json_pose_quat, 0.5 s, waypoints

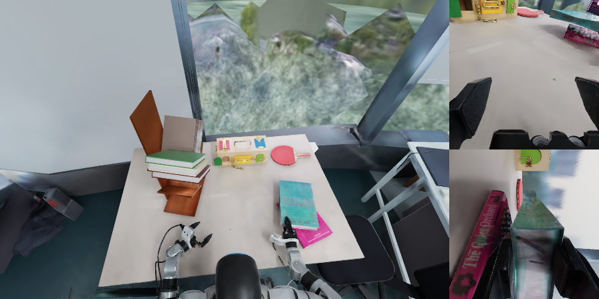R 318 -257 79, 100 -5 -7, 7 -1 100, 30. L 295 129 81, 66 -73 -19, -71 -69 16, 83. Camera -43 20 1044, 65 0 -76, -4 -100 -3
{"right": {"position": [0.318, -0.257, 0.079], "rotation": [0.491, 0.532, 0.503, 0.473], "gripper": 0.030}, "left": {"position": [0.295, 0.129, 0.081], "rotation": [0.305, 0.730, -0.252, 0.557], "gripper": 0.083}}

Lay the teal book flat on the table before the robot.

{"right": {"position": [0.321, -0.260, 0.090], "rotation": [0.505, 0.523, 0.493, 0.478], "gripper": 0.000}}
